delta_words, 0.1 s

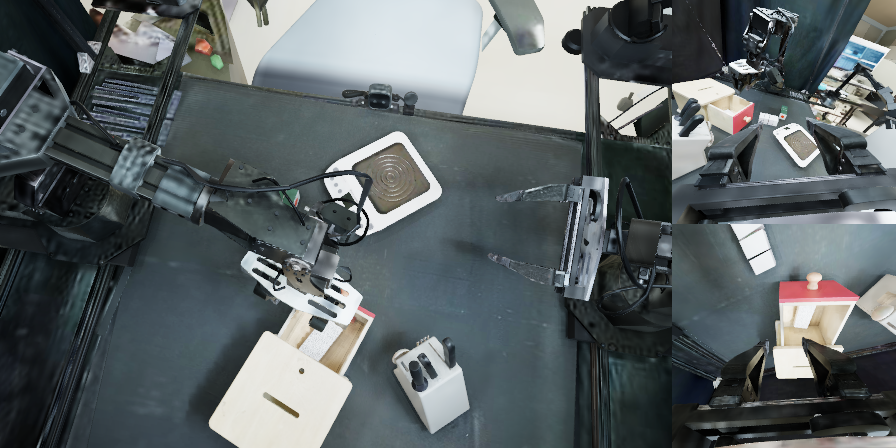R -56 606 61, -11 98 -15, 87 2 -50, 50. L 214 518 155, -98 9 18, 14 -34 93, 65. Camera 745, 0 96 30, 100 0 0

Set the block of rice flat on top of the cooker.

R right 14 up 3 near 16 tipaway 9 tipright 6 close 1 L tipaway 0
